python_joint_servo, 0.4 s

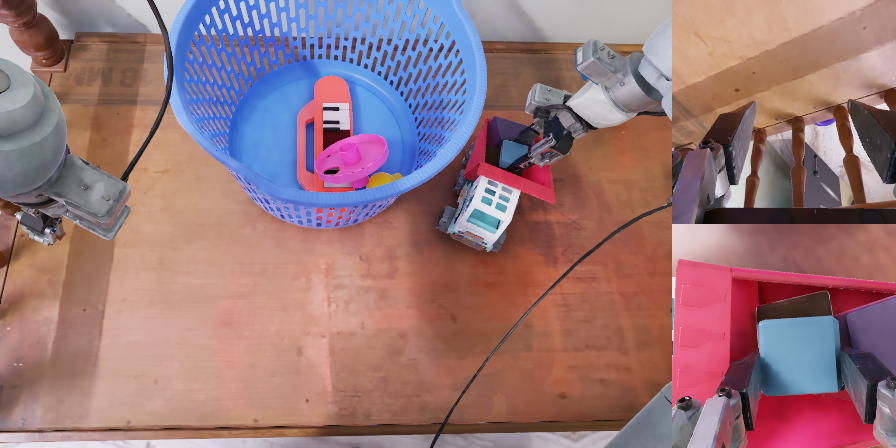R joints -113 -57 36 63 85 2 -71, 552 -346 123, 1 38 -93, 96 -28 -10, 47. L joints 67 64 -42 -114 -45 6 66, 389 306 259, 17 24 -96, -91 41 -6, 59. Camera 144 2 865, 35 -5 -93, -1 -100 5
right.servo_j([-1.975, -0.988, 0.635, 1.108, 1.489, 0.040, -1.231])
right.gripper.move(0.047)
left.servo_j([1.173, 1.125, -0.736, -1.993, -0.785, 0.097, 1.150])
left.gripper.move(0.059)

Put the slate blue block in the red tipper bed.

right.servo_j([-1.986, -0.987, 0.637, 1.113, 1.489, 0.045, -1.218])
right.gripper.move(0.001)
left.gripper.move(0.060)
